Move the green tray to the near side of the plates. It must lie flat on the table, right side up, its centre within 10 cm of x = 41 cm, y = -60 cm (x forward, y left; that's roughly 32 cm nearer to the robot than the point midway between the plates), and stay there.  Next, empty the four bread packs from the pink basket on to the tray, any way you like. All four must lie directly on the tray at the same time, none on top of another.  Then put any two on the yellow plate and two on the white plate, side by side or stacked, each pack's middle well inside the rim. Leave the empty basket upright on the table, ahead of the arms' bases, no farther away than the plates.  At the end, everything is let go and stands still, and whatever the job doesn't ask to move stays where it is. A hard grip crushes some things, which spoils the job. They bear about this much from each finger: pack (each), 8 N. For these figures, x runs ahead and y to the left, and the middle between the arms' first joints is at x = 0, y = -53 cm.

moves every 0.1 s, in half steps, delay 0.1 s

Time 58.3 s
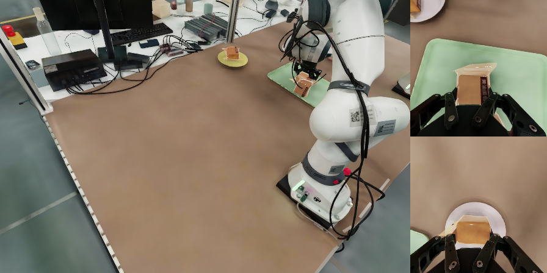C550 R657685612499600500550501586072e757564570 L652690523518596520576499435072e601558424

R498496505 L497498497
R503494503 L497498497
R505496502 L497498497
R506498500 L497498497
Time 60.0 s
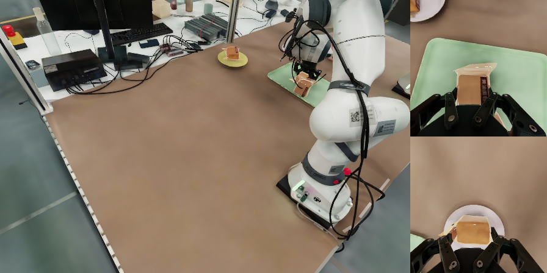C550 R657684613500600500551500586088e756565570 L652690523518596520576500435072e601558424

R505476496 L500482500
R507452495 L501464502
R511416491 L503428501
R518386486 L504394499
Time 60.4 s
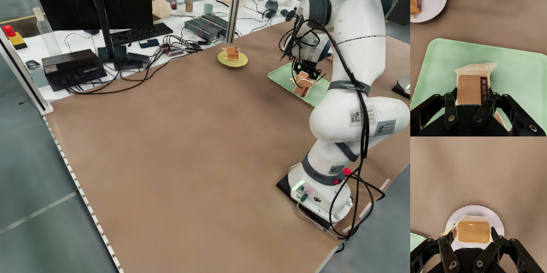C550 R656681613498600501551500586088e758563569 L651687524518596521576500435072e601556422

R522394459499500496481 L491382499498498501500
R523414435499500496481 L478382500498494501500
R522440416496500495482 L470394501496492500500
R521470401496502495500 L453428506494486496500
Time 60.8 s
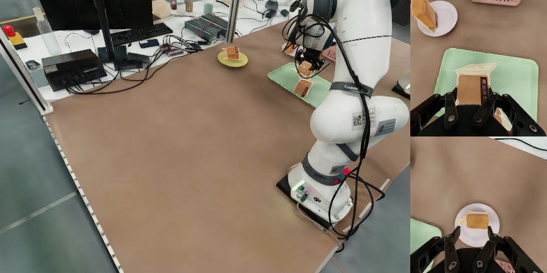C550 R656666608498600502550500587069e761555565 L648671526515596524577503436072e599549417

R517486396496506495500 L439460514493484494500
R513496393497506497500 L427484521495482493500
R508496417499506498500 L447496519495486493500
R505496421500506500500 L447500523495484493500
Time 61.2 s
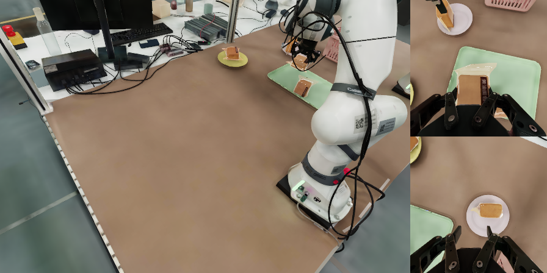C550 R658666594500600500549500587070e763550561 L636666528513596524582504443072e597546414

R504494419500506500500 L447500528497482493500
R503492410500508500500 L437498536497480493500
R502492426498506501500 L451496535497482493500
R503490421500506500500 L447494541497480493500
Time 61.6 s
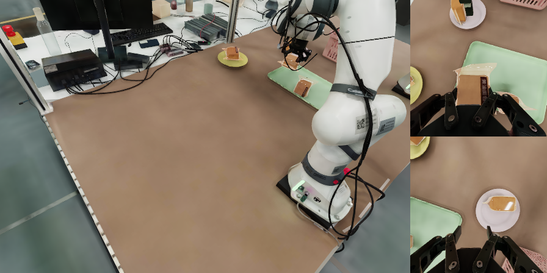C550 R658666582500600500550500587070e763547557 L624666530510596525586504450072e594546413

R502490419500506500500 L446498543496478491500
R500492409498508501500 L438500549496476491500
R500492425498508501500 L453502545498482490500
R501492422500508500500 L450506546498480490500
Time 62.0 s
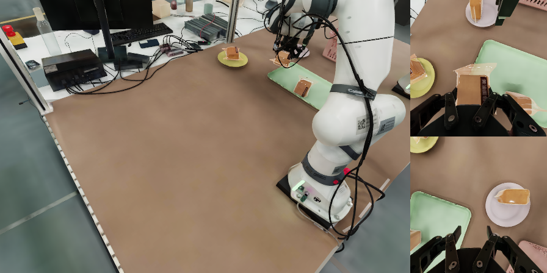C550 R657666570500600500551500586070e763545553 L613665533507596526591504458072e592546413

R500490420500508500500 L446510548498480490500
R498490410500506500500 L437510553496478491500
R499490427501506502500 L452510547496482491500
R499490423501506502500 L451508550498480490500
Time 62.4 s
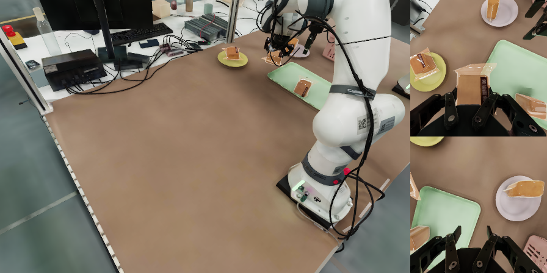C550 R657667558501600500551500586070e762543549 L601665537505596527594505466072e590548414

R501490422501506502500 L447510551497478488500
R500492414500508500500 L437510553497476488500
R500490429500506500500 L450510548498482490500
R498490425500506500500 L449514551498482490500
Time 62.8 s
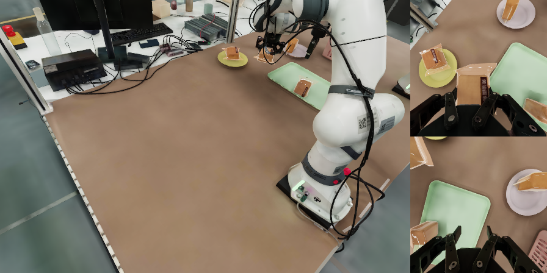C550 R657667545501600500552500585070e761542545 L589665541503596528597504475072e587551416

R497490423501506502500 L447518551498482490500
R498492415501508502500 L438520555498480490500
R498492430501506502500 L451518550498484490500
R499492427501506502500 L447524551498484490500
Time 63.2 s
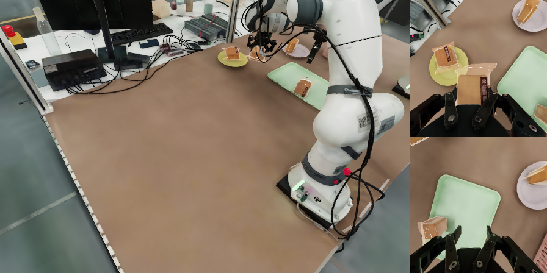C550 R657667535500600499553500585070e761542542 L579666545501596528598505482072e584555418

R498490425501506502500 L445528552498486490500
R496490415503506501500 L436532556500484489500
R497490432503506501500 L454530551500488489500
R497490428 L452532552500488489500
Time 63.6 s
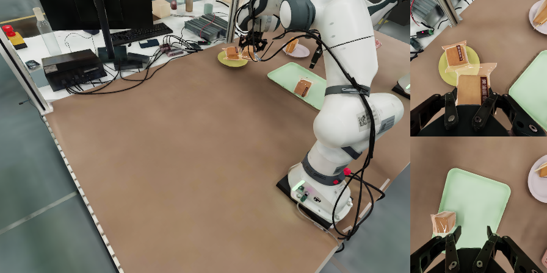C550 R656667521500600499553501585070e760541538 L567669549499596528599504489072e581561421

R496492426503506501500 L449534551500488489500
R495494418503506501500 L442534554500488489500
R495494435 L458528547500492489500
R494496436 L470526544500494489500
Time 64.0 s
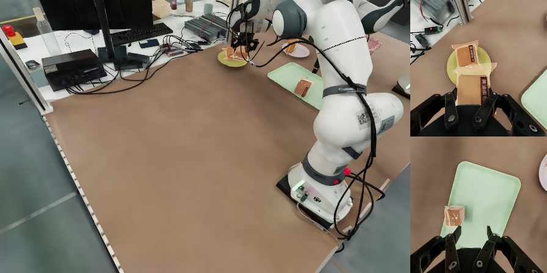C550 R657667511500600498554501584070e759541535 L558672552497596527600504495072e579567424

R492496443 L485522538500496489500
R490498448 L493520535501498491500
R488498453 L496516532501500491500
R486498460 L498516527501500491500
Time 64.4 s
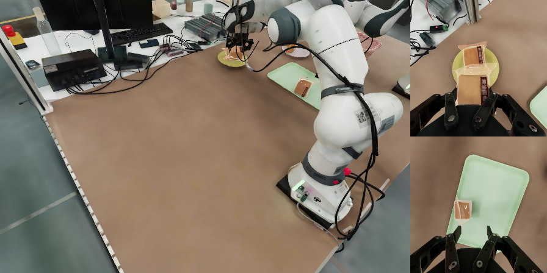C550 R657666502500600498555501584070e758541532 L554673555497596527600504497072e577571425

R485500474 L503514525499500492500
R483500479 L507514523499502492500
R482500481 L513512521499502492500
R480500482 L515512520501502491500
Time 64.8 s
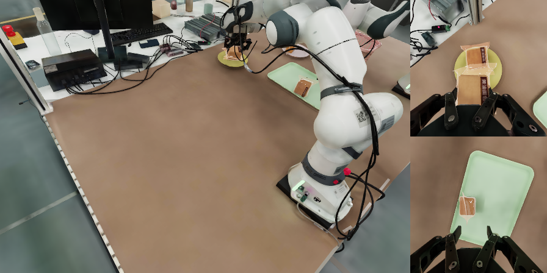C550 R658666498500600498555501584070e758541531 L552674555497596527600504498072e577573426

R479500480 L516512519501502491500
R478500478 L517512517501504491500
R478500478 L514508518501502493500
R477502486 L508500520
